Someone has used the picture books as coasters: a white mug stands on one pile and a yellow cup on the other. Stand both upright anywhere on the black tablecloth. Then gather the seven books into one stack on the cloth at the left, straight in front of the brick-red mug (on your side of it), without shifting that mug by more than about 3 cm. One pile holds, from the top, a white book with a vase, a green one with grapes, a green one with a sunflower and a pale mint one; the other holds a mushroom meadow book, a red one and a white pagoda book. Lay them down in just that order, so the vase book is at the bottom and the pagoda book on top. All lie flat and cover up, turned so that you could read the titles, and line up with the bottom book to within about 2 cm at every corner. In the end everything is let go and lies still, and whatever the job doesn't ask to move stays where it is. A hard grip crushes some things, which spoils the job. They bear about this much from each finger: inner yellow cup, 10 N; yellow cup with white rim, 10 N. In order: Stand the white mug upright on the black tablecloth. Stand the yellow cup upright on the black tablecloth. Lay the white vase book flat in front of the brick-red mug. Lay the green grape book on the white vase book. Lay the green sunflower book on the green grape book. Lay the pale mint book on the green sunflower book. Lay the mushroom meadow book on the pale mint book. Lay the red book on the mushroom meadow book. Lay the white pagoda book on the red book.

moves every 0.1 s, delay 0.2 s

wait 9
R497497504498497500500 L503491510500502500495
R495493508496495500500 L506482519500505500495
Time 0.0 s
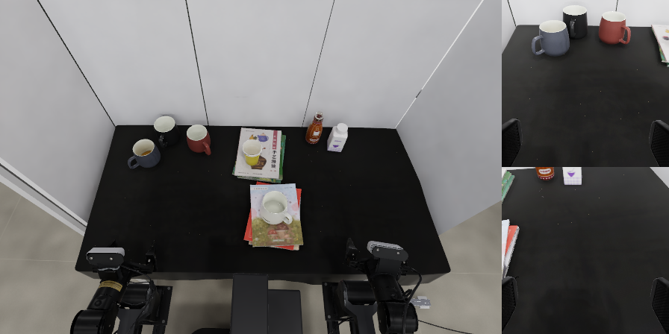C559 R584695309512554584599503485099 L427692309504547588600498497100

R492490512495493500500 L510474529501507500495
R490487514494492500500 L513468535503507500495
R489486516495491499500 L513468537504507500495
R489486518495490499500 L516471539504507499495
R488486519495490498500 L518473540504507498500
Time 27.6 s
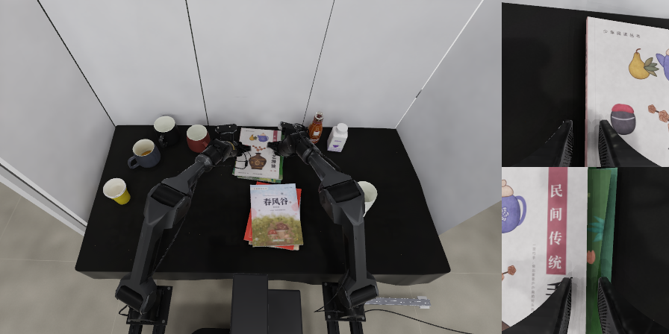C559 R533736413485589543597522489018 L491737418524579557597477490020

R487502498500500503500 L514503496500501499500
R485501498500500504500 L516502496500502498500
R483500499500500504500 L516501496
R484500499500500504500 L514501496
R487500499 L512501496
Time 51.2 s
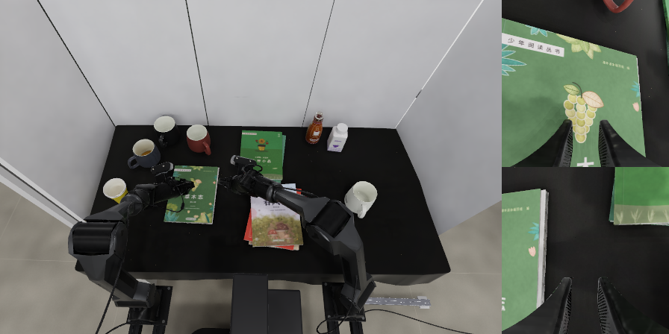C559 R488731373471586542594534496018 L449732375541573555588453496020

R537497512500500497500 L518496511500498504500
R539497514500500497500 L521498514499498505500
R545497517500500496500 L528497519500498506500
R536497513500501497500 L517498514500498505500
R535498515500500496500 L515498517501498505500
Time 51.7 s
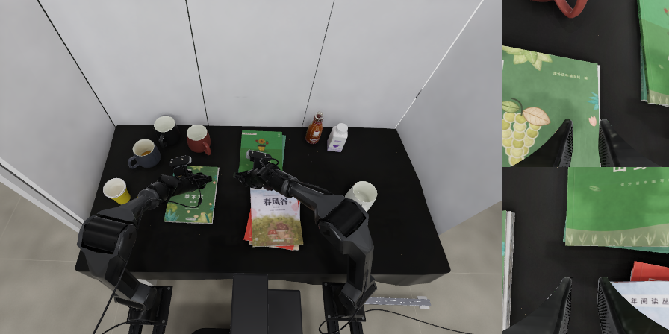C559 R503729378473587542595532496018 L464729379538574555590457495020

R537498518500500496500 L518497522501498505500
R542498521499500496500 L525496528501498506500
R533498516499500497500 L515497520501498505500
R531498518499500496500 L512499521500499505500
R532498523499500496500 L514500525499499506500
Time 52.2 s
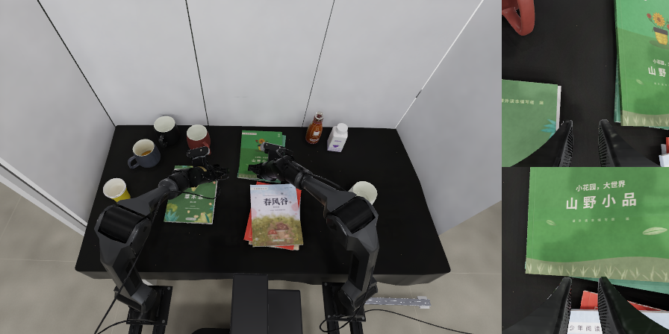C559 R515728385475587543595530495018 L477727387534576555593462495020

R536499528499500495500 L519499532499499506500
R537503533498501495500 L518499536499499507500
R534505534497500495500 L514500538499499507500
R530505532497500496500 L510501537499499507500
R524505522497500496500 L503502528500499506500
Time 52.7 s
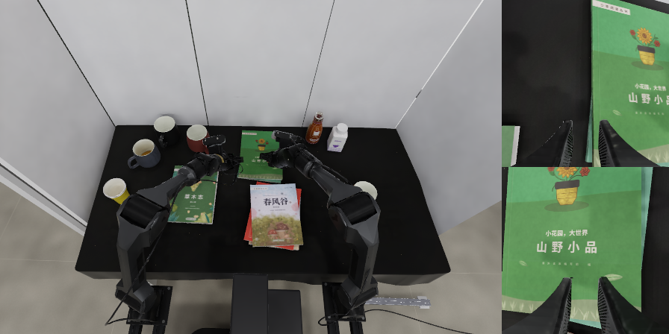C559 R525726397478587545596527495018 L487727398530579554594468494020

R519505519497500497500 L498501525500499505500
R516504517497500497500 L495501523500498505500
R515504517497500497500 L494500523500498505500
R515504514497500497500 L493500521500498504500
R514505511497500497500 L492500518500499504500
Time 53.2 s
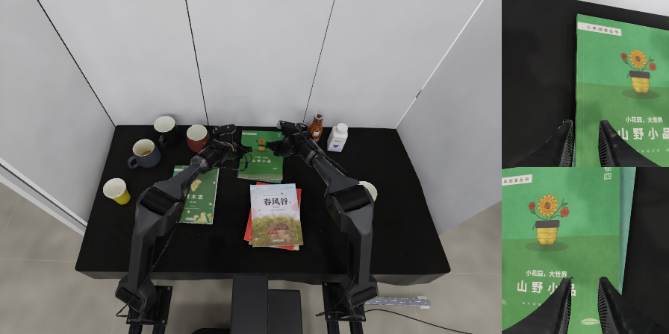C559 R530726408480587545597525495018 L493727409527581553596472494020

R514505508497500497500 L491500516500499504500
R513505507497500497500 L490500515500499503500
R513504507497500497500 L489500514501498503500
R513504507497500498500 L489499514501498503500
R513504506498500498500 L488499514501498503500
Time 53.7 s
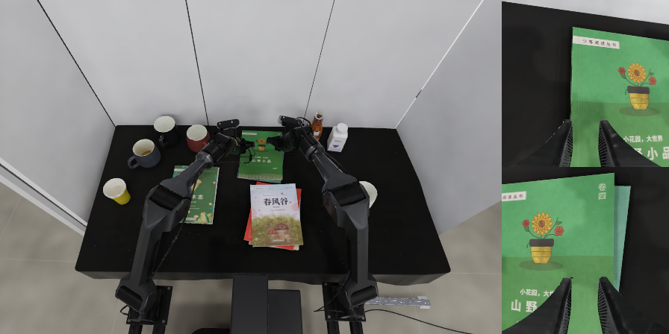C559 R531726413481587544597524495018 L495728414525581552596474494020

R513504503498500498500 L487499512501498503500
R511504501497500498500 L486499509501498503500
R510504499497500498500 L485500508501498503500
R510504499497500498500 L485499508501498503500
R510504498498500498500 L485499508501498503500
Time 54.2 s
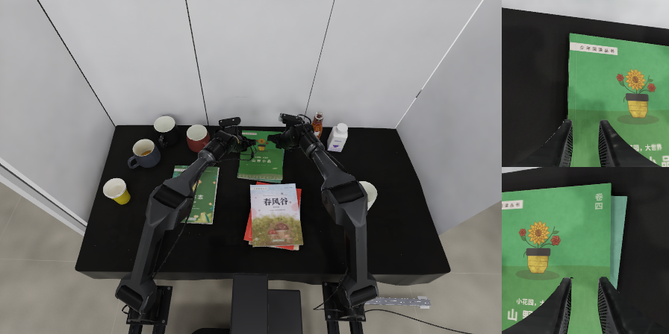C559 R532726415481588544597524495018 L496728416525582552597475494020

R510504498498500498500 L485499507501498503500
R509504499 L489499506
R506503498 L491499504
R503503498 L495499502
R501502499
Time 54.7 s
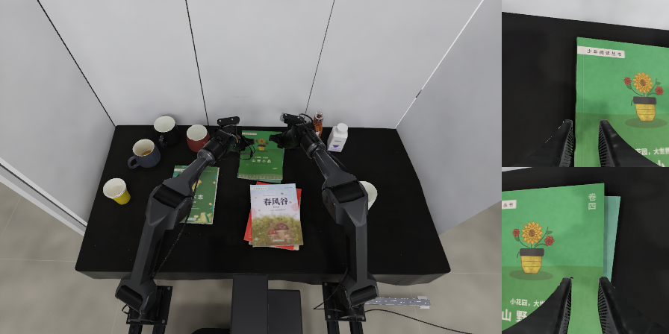C559 R534727415482588543597523495018 L494728417522582553597477494020

hold
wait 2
R502512498 L502510499
R504522497 L503521498
R503524499 L503525498
R501518503 L503524500
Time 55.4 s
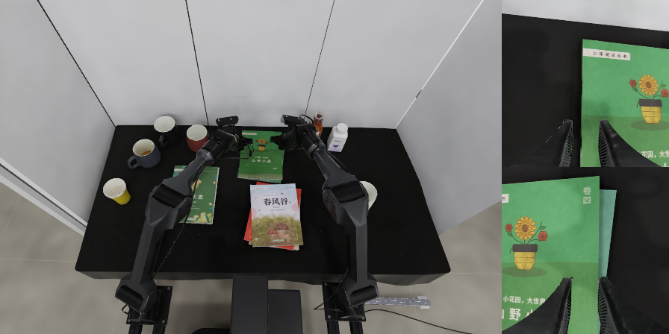C559 R535729414483589542598521495018 L492729417521582553597478495020

R499513505 L503520501
R499510505 L504516502
R499508505 L504513501
R499507504 L503512501
R499507503501500501500 L502512499500501499500
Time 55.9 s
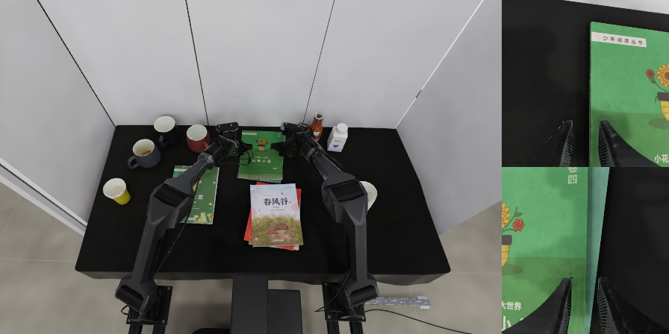C559 R536737413483590541598521495018 L492736417521583553598479495020

R499508501500500501500 L502514498499501499500
R498507500499500500500 L502514497498500500500
R497508499 L503513497
R492507500 L507509497
R488507500499501501500 L511509497499500499500
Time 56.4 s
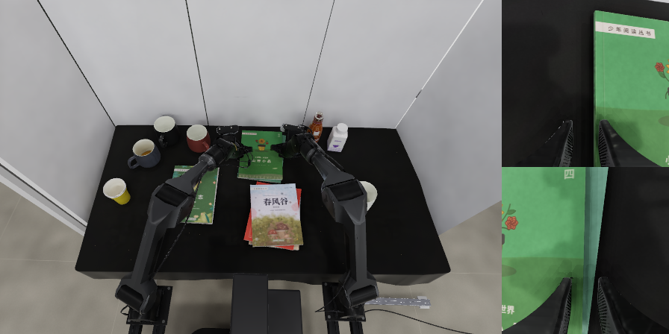C559 R536739413483590541598521495018 L492739416520583552598479495020

R486507500 L513508497499501498500
R486506499 L512508496
R486505498499500501500 L513507495
R487505498499499502500 L514505495499501497500
R487504498500499503500 L516504495499501497500
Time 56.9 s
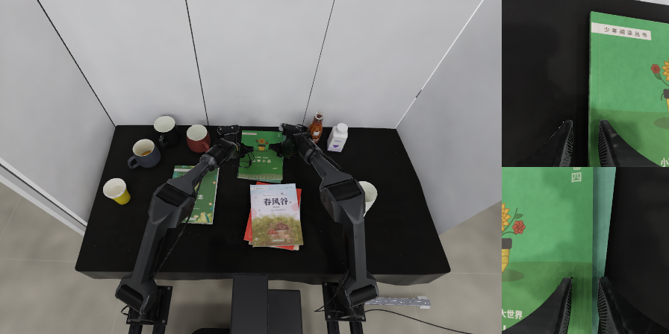C559 R534739414482589542597522494018 L493739417521583552597478496020

R486503498 L516503496500501496500
R486503498 L514503496500501497500
R487503498 L512503497500501497500
R487503498 L510503498
R487503498 L509503498
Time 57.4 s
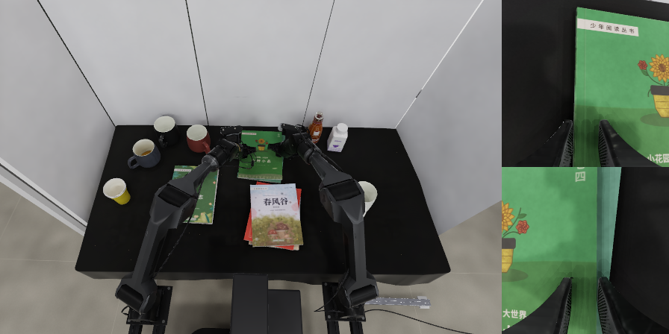C559 R533739414482589542597523494018 L496740416523582552597477495020

R487503498 L509503498
R487502498 L509503498
R488502498 L508503498
R488502498 L508502498
R488502498 L508502498
R488502498 L508502498
R484496500501500506500 L512493499502501495500
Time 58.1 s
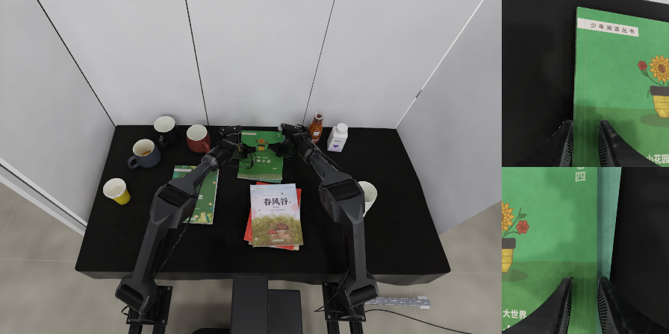C559 R533739414482589542597523494018 L496740416523582552597476495020

R480490501503500509500 L516483500503502491500
R478482500503499512500 L519471499503502488500
R476474499503498514500 L521460497503502486500
R476464494503498514500 L520450490503502486500
R476454489503498513500 L520442485504503487500
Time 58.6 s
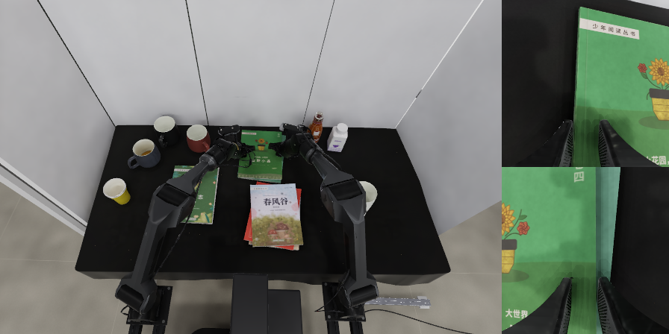C559 R533739414477588541595529492018 L496739416527582551595470497020

R475452477504498509500 L517445473504503490500
R474455468504498506500 L513453463504503493500
R474463467504497505500 L512464462504503496500
R471469467505498504500 L506473460504503497500
R469472467506499504500 L502478458504502498500
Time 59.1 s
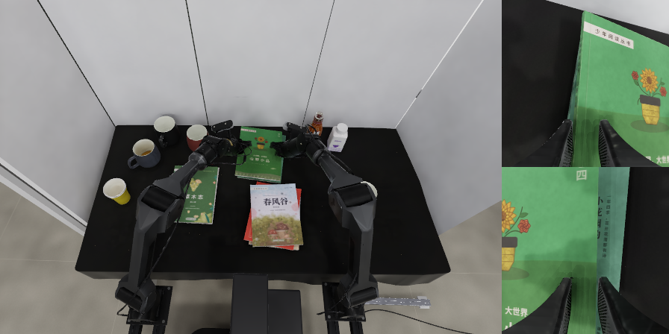C559 R531730406470586540593537491018 L494725410534578552592461498020

R469474471506499504500 L500481461503502498500
R466475473507499504500 L495484463503502498500
R463475475508499504500 L491486465503502498500
R464476479508499504500 L491488468504502499500
R461476482508499505500 L486490471503502499500
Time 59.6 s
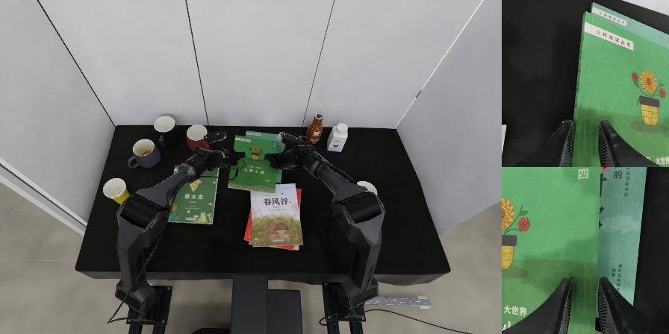C559 R525727392470587539593536492018 L488722396534578552592462498020

R457475483508499506500 L482491472503502499500
R458475487509500506500 L482492475503503499500
R456475489509500507500 L479494477502503500500
R453474490509499508500 L476496477501503500500
R454473493509499508500 L477496479
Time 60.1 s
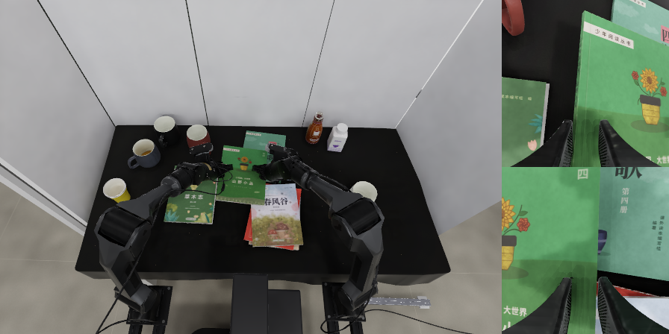C559 R516728382470587539593535493018 L478723385533578553593462499020

R451473494509499508500 L475498479499503500500
R447474495509499508500 L472500479499503500500
R449474498508498508500 L474500480498503500500
R447477498507498508500 L474502480498504500500
R445478497506498508500 L474503479497505499500
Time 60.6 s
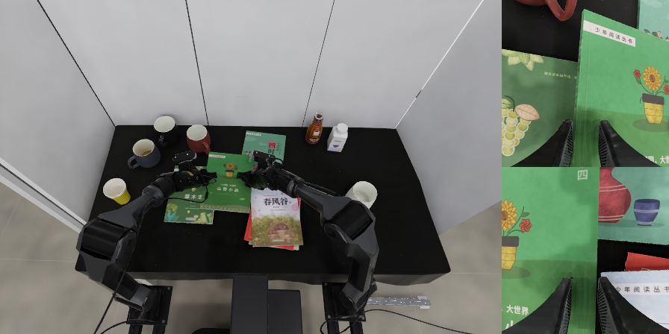C559 R501727375469586540593536494018 L464724378532579552593463499020

R447479497506498508500 L477503479496506498500
R445482498506498508500 L477505480496507497500
R444484499506498508500 L477507481497508497500
R447484500506498508500 L481507481497508496500
R449484500505498507500 L483507483497508496500
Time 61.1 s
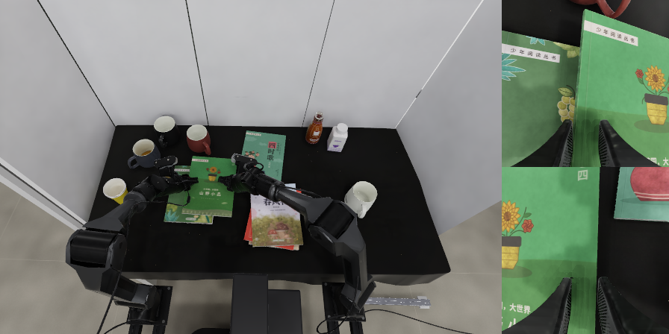C559 R486728371468586540593537495018 L448726374531579553593464500020

R452484502505498507500 L487506485497508495500
R456484502505498507500 L491505486497509495500
R461484502505499507500 L496507485497509494500
R469483502505499507500 L504506485496508494500
R476484502505499507500 L512508486496508493500
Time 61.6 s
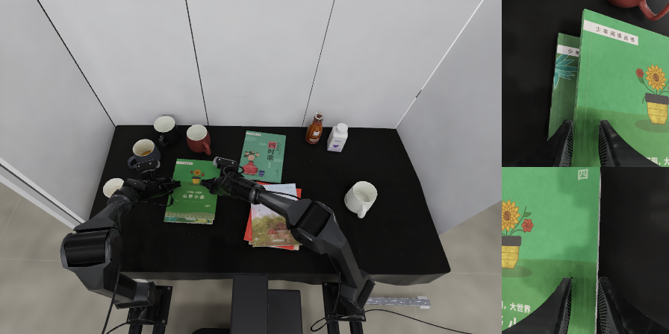C559 R472731370468586540593537496018 L434729373530579554594465499020

R482485504505498507500 L518510486496508493500
R484485504506498507500 L520511487496508493500
R484484505506498507500 L521510487497508493500
R483483505506498508500 L520509488497508494500
R482484505506498509500 L520509488498508494500
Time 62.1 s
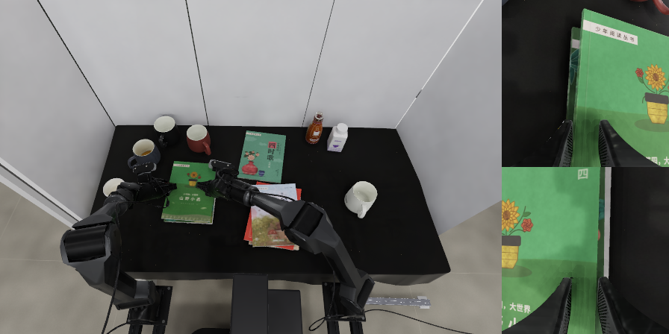C559 R469734370469586540593536496018 L432733373531579553593464498020

R482484505506498509500 L519509489498508494500
R482482505506498509500 L519506489498507494500
R482479505506498509500 L519503489498507494500
R482478505506498509500 L519500489498507494500
R482477505506498509500 L520500489497507494500
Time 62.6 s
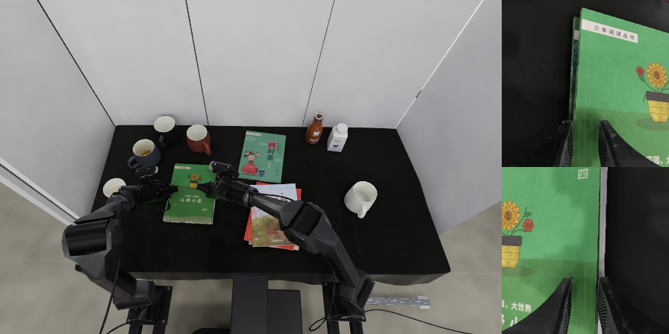C559 R470736370469587539594535496018 L432736372531579553593464498020

R482477505506498509500 L520499489497507494500
R482477505506498509500 L520499489497507494500
R482477505506499509500 L520499489498508494500
R483478505506499509500 L520499489498508494500
R482478505506498509500 L520499489498508494500
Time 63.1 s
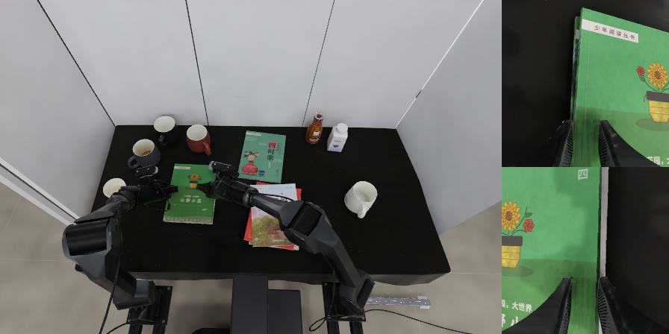C559 R469736370469586540593535496018 L432736372531579553593465498020

R483479504505498508500 L520499489497507494500
R483479503505498508500 L520499489497507493500
R483479504505498508500 L520499489497507493500
R484480504505498508500 L521502488498507493500
R485481505505498508500 L522505488498508493500
R486486504505498507500 L520507489498507494500
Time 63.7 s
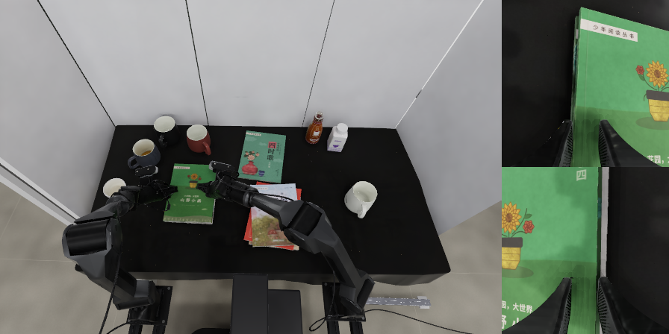C559 R469736370469586540593536496018 L432737372531579553594465498020

R488490504504498506500 L519508490499507495500
R491491504504499505500 L515508491498505496500
R494492504503500503500 L512507491498504497500
R498494504502500501500 L507505494498503498500
R501495503502500500500 L503505497498502499500
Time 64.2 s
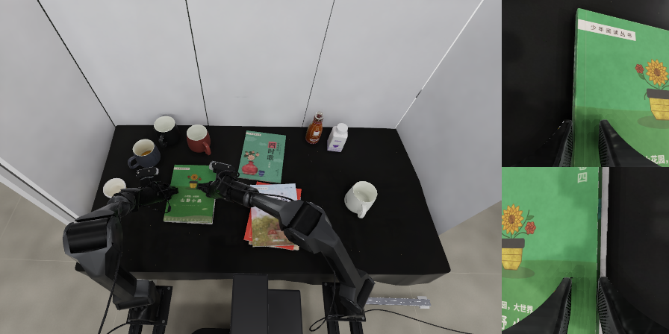C559 R469737370468586541593536496019 L432738372531578554594465497020

R504495502502500499500 L499504499498501500500
R507496502501501498500 L495503502498500501500
R509494502 L493499502
R511492501 L491496501
R512487502 L490489500
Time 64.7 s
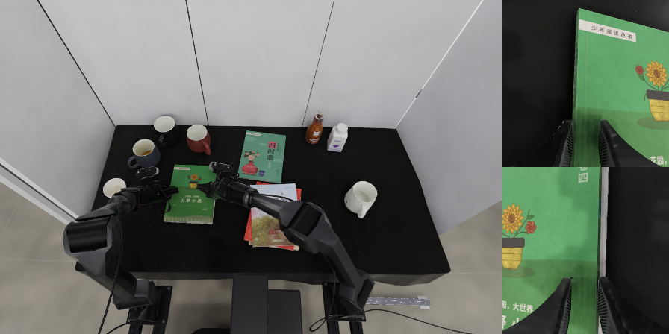C559 R469737370469586541593536497019 L432738373531579554594465497020

R513484503 L491481500
R524485505501501497500 L505480501
R537489506500502496500 L519481501
R548493506499502495500 L531485502502501501500
R553494509500503496500 L535486505503501502500
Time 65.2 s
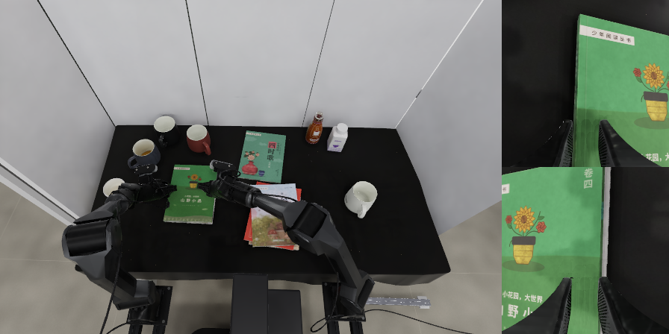C559 R471733369468585542593537497018 L432735372531580551594465497020

R551493510500503497500 L532487508503500503500
R550492511500503497500 L532486511504499502500
R550493511500503497500 L533486513504499502500
R549494511500502497500 L531487514504499502500
R548495513501502497500 L531489516504499503500
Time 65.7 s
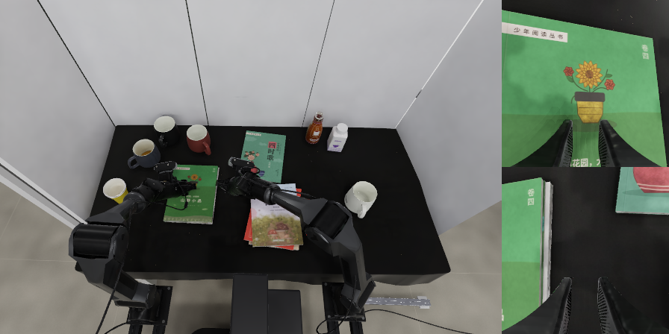C559 R488730371472586542594533495018 L449732373532580550594466494020

R549495514500502496500 L532491518503499503500
R547495515500503497500 L530492519503499502500
R547496517500503497500 L530493522503500502500
R547497519500503496500 L530493525504500502500
R545498518500502496500 L529493526504500502500
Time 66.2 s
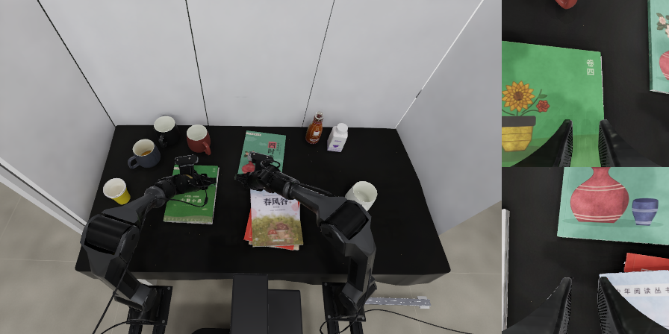C559 R504729376474587543595531493018 L466730378531580551595469492020

R544498521500502496500 L527493528504500502500
R543499523499503496500 L526494531503500502500
R541499524499503496500 L524496530502500502500
R538499527499503496500 L521497532502500503500
R537502530498502496500 L519497535502500503500
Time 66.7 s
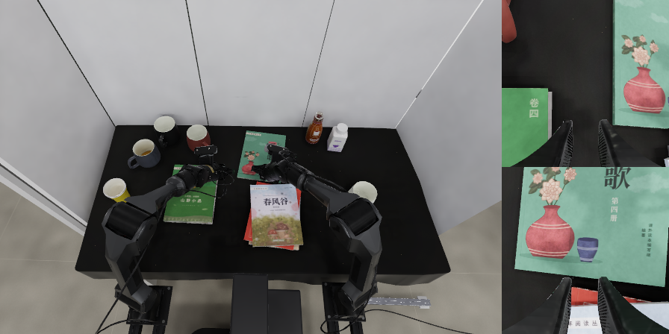C559 R518728384478587544595529491018 L480729389530579554595471489020

R535504529498502496500 L516497535502500503500
R532504531497503496500 L513497538502501503500
R528504532497503496500 L510497540502501504500
R526504530497503496500 L507496539502501504500
R521504520497502496500 L501496528502500503500
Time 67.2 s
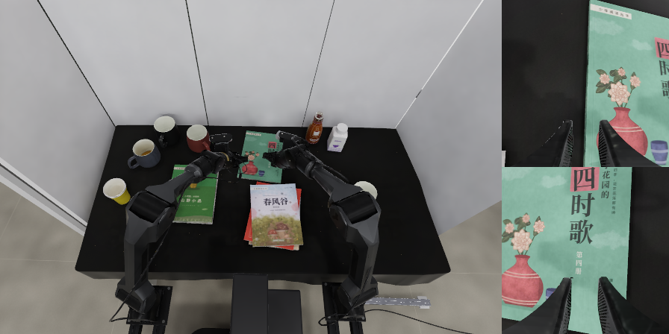C559 R528727397481587546596527488018 L491729402530578555595473487020

R518504516497502497500 L496496524502500503500
R516503515497501497500 L494496523502500503500
R516502516497501497500 L493495524502500503500
R516502513497502497500 L491495522502500503500
R515502510497502498500 L491495519
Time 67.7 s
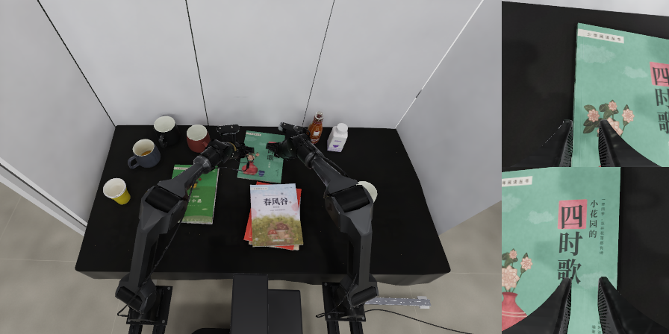C559 R531728407484587546596525487018 L495730412529578555596474486020

R514502508497502498500 L489495518
R514503507497502498500 L489495516
R514502507497502498500 L489495516
R514502507498501498500 L489494515
R514502506498501498500 L489494514
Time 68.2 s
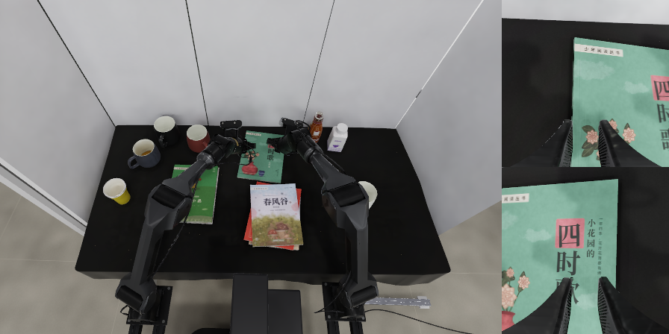C559 R532728412485588546596524486018 L497730417529578555596476484020

R514502503497501498500 L488494511
R513502500497501498500 L488494509
R513502499497501498500 L488494507
R512502499498502498500 L488494507
R512502499498502498500 L488494507
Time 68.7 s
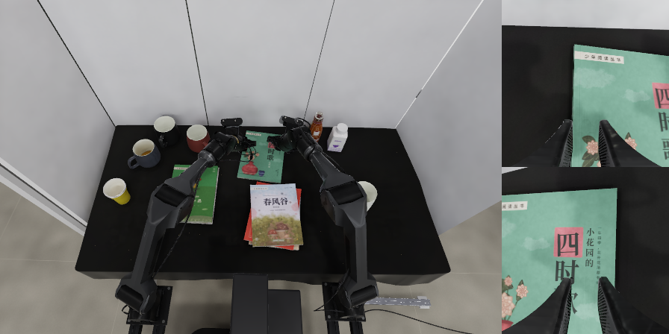C559 R533728414485588546596524486018 L497730419529578555596476484020

R510502499 L488494507
R507501499 L490495506
R504500499 L494496504
R502500499 L497497502
L499498500
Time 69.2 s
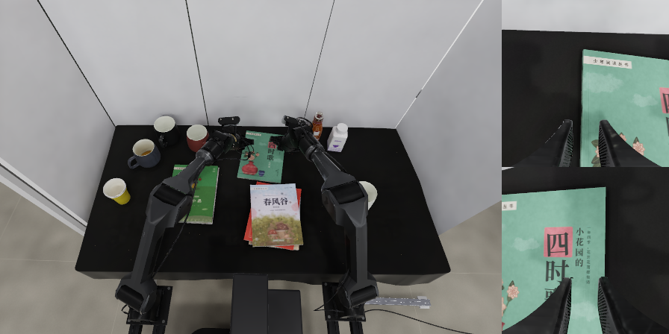C559 R535729414486589544596523485018 L494730421527578556596477485020

hold
hold
hold
R502511494 L503509494501501501500
R505521488 L506520489
R504523491 L506523491
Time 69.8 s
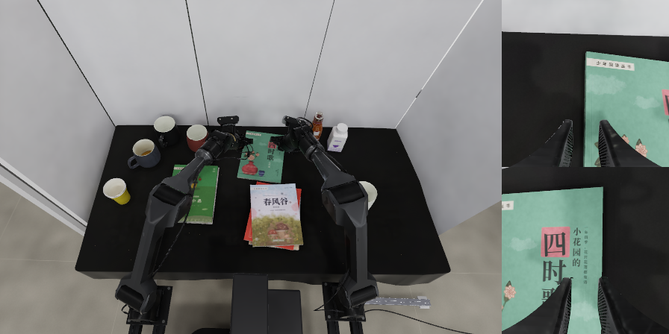C559 R536730413487589544596522484018 L494730421527578556596477486020

R502518498 L507521495
R500510503 L506514499
R499509504 L505513501
R499509504 L504515500
R500510503 L504516499
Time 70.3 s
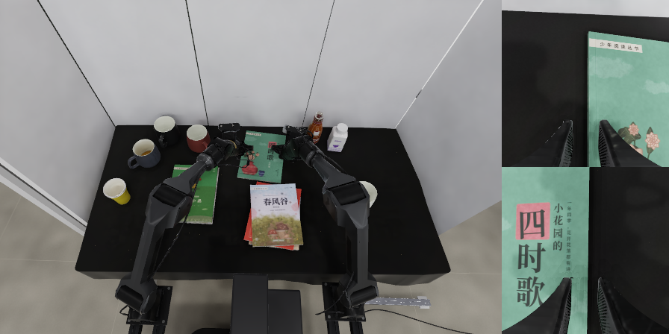C559 R537737410487589543596521484018 L494736418527578556596478484020

R500512501499500500500 L503518498499500500500
R501513500 L502519497498500500500
R500513499498500500500 L503518495497500501500
R499511498 L503518494497500501500
R494508500 L507514495
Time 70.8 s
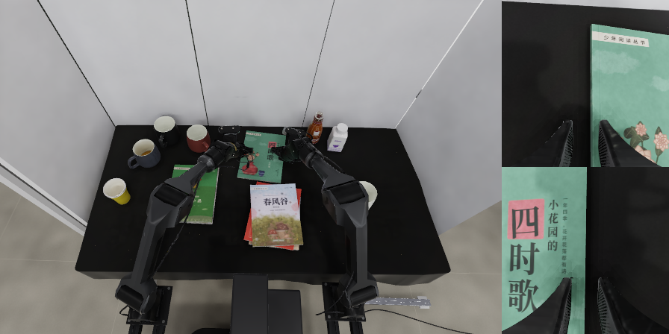C559 R537740410487589543596521484018 L494740418527579556596478485020

R490507501 L511511494498501499500
R487507501499500501500 L513509494
R489507501 L512509495
R489505500500499501500 L513508495
R488504499500499502500 L512507495499500498500
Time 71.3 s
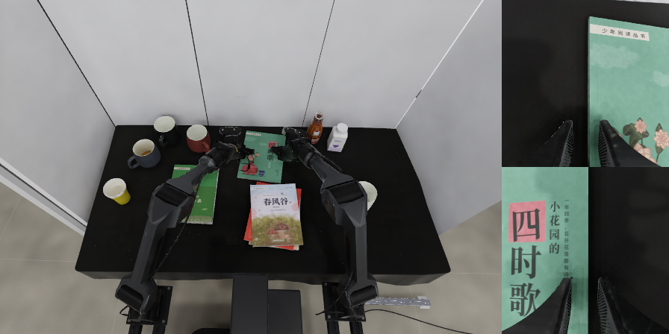C559 R536741411487589543596522483018 L495741418527579555596478484020

R487503500 L512506495
R486502500501499503500 L512505495499500497500
R487502500501499503500 L510505497
R489502500 L508505497
R489502500 L508505497
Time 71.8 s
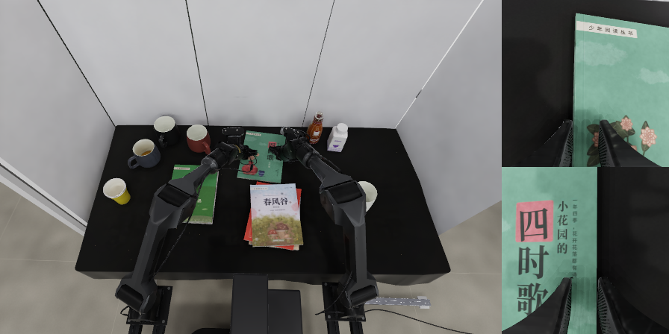C559 R535741411487589544596522483018 L498741417528579555596477484020

R489502500 L508505497
R489502500 L508505497
R489502500 L508505497
R489502500 L508504497
R489502500 L508504497
R490502500 L507504497
R490502500 L507504497
R490502500 L507504497
R490502500 L507504497
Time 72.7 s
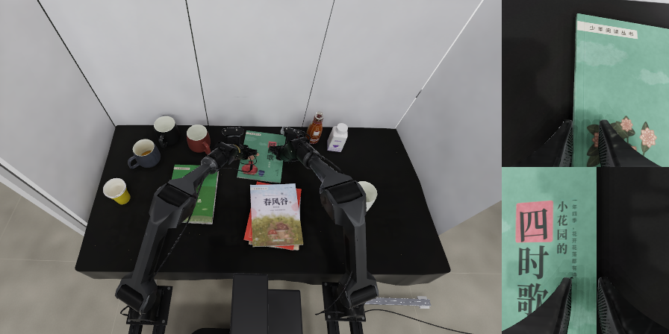C559 R535741411486589544596523483018 L498741417528578555596476484020

R490502500 L507504496
R486495502502499505500 L511495497500501496500
R483488504504499508500 L515485498501501492500
R482480503505499511500 L517474496501502489500
R480472503506499513500 L519463494501503488500
R479462498506498512500 L518453489501503488500
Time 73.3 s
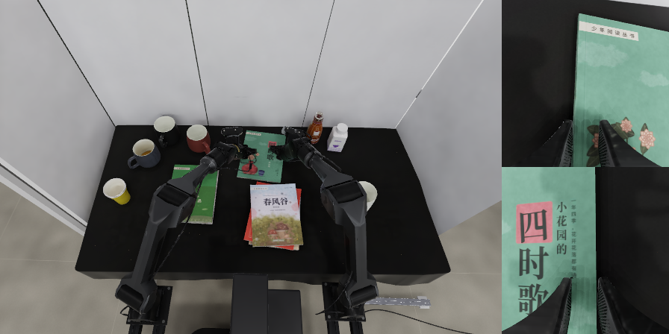C559 R535741411484588544595527482018 L498741417531578555595472486020

R479452495506497512500 L518444485501503489500
R476451484506496509500 L513447472501503492500
R474454474505496506500 L508455461501502495500
R473462472504496504500 L507466459501502498500
R470469471504496503500 L503475460
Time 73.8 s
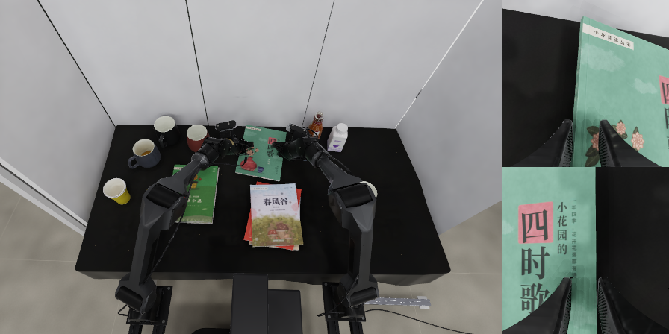C559 R534732408474585545591538482019 L496728415538574555592462488020

R468473469505496503500 L498480459502501499500
R468475472505496503500 L497482461503502499500
R465476474506496503500 L493485463503501499500
R462477476506496503500 L489487464503501500500
R462478479507497503500 L489488468
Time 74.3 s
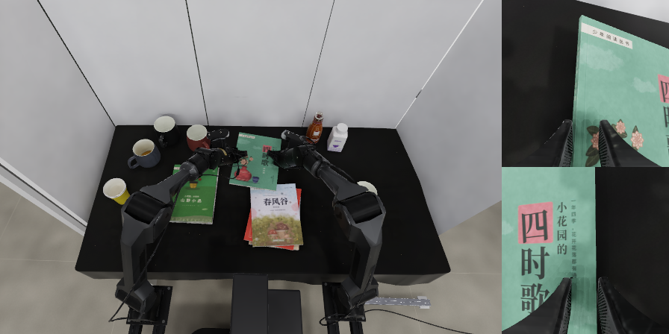C559 R528727395472586544591538484019 L490723400537575555592462490020

R459478481507496504500 L485490470502501500500
R456478483507496505500 L481491472
R457477486507496506500 L481492475502501500500
R454477487508497506500 L479493476501502501500
R452476488508497506500 L476495476
